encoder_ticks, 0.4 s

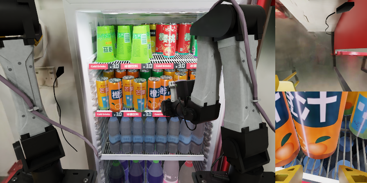R joints 22 108 17 69 10 3, 359 -112 31, 91 19 -37, 21 -98 1, 36. L joints 41 89 110 -87 17 37, 270 402 308, 48 4 -87, 3 -100 -3, 94. Camera -310 2 371, 93 3 -38, 3 -100 -1
2301,3272,2236,2836,2161,2079,36,2518,3062,3301,1053,2246,2463,94

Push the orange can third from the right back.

2300,3276,2244,2840,2159,2084,35,2518,3062,3301,1053,2246,2463,94
